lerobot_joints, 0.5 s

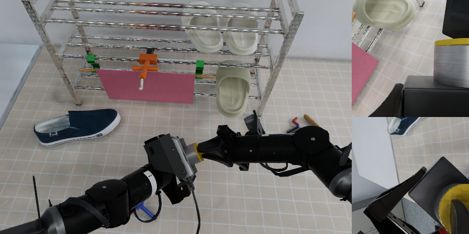R joints 16 90 -63 68 55 -6, 309 -31 222, 17 85 -50, -12 -48 -87, 16. L joints -52 78 -48 58 14 -30, 293 21 198, 68 -49 -55, -73 -47 -49, 91. Camera 10 11 764, 58 5 -81, 8 -100 0
{"right_j1.pos": 16.1, "right_j2.pos": 90.3, "right_j3.pos": -63.2, "right_j4.pos": 67.8, "right_j5.pos": 54.8, "right_j6.pos": -5.5, "right_grip.pos": 16, "left_j1.pos": -51.7, "left_j2.pos": 77.9, "left_j3.pos": -48.1, "left_j4.pos": 58.3, "left_j5.pos": 14.4, "left_j6.pos": -29.6, "left_grip.pos": 91}

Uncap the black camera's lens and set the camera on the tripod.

{"right_j1.pos": 12.2, "right_j2.pos": 89.6, "right_j3.pos": -64.8, "right_j4.pos": 66.0, "right_j5.pos": 59.0, "right_j6.pos": -4.8, "right_grip.pos": 0, "left_j1.pos": -51.0, "left_j2.pos": 76.7, "left_j3.pos": -46.1, "left_j4.pos": 60.3, "left_j5.pos": 13.2, "left_j6.pos": -31.3, "left_grip.pos": 50}
